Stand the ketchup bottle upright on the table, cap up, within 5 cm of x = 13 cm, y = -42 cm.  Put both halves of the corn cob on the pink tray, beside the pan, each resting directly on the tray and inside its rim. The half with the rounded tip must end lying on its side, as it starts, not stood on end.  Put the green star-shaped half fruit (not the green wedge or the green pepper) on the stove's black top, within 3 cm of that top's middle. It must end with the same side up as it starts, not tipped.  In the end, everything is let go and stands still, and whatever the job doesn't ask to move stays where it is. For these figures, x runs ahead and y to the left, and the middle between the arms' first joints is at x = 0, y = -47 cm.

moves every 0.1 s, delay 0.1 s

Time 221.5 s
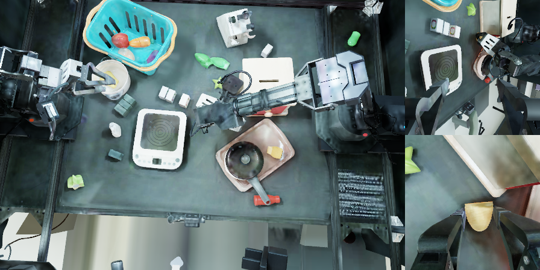C577 R525730325542585532581481444033 L442676322578562496562422496063

R500499500500500500495
R500489499500500500506
R499480497
R506476492500496501500
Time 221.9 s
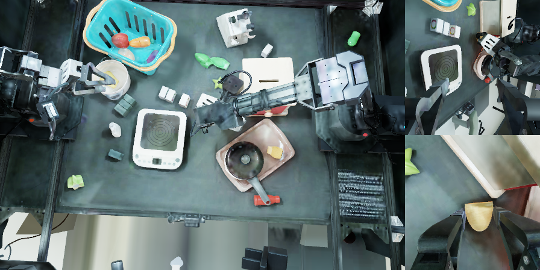C577 R525729325543584532580480443033 L442676322578562496562422496063

R510473487499492503500
R521480480498486503500
R529487476498481503500
R522492482499486503500
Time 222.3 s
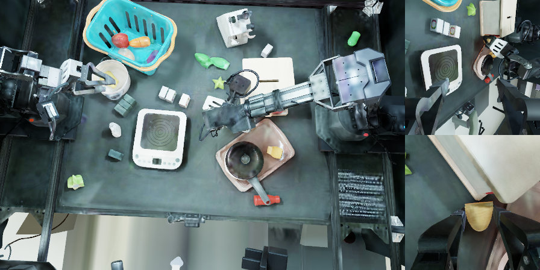C577 R531723322540585535585480452033 L442676322578562496562422496063

R522495482499485503500
R528497482500482502500
R522497484500485502500
R522499482500485501500
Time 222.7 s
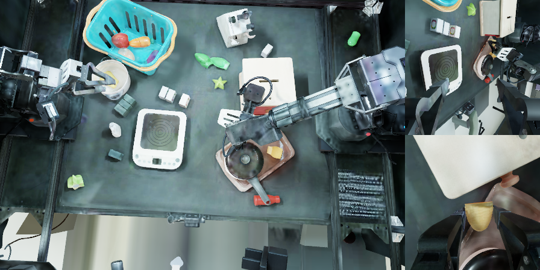C577 R540722316531586541593482468033 L442676322578562496562422496063

R523501484500486501500
R522501485500486501500
R518504487500488501500
R514507490500491500500
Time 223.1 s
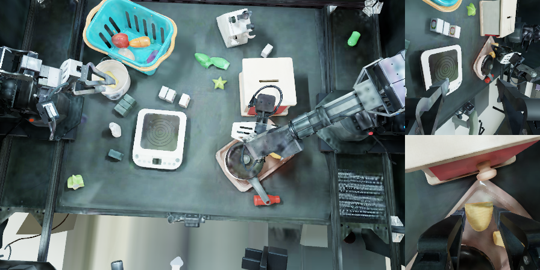C577 R547723311524586545597482483033 L442676322578562496562422496063

R511508492500492500500
R509506493500493500500
R506504495500496501500
R503504497
